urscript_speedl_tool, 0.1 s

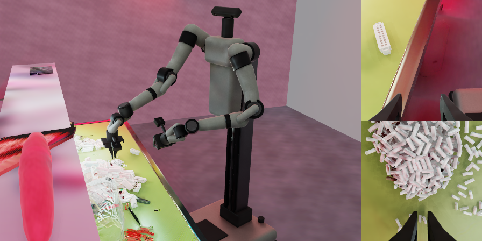R -333 809 1706, -1 100 1, -93 0 -37, 8. L -114 744 1702, -47 58 67, 81 0 58, 32. Base. Camera 825, 0 34 94, 100 0 0

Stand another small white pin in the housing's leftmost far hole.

speedl(in_tool([0.016, 0.000, 0.006, 0.00, 0.00, 0.00]), a=5) # right
rq_move(232) # right
speedl(in_tool([0.000, 0.000, 0.000, 0.00, 0.00, 0.00]), a=5) # left
rq_move(162) # left
set_base([0.000, 0.000, 0.00])
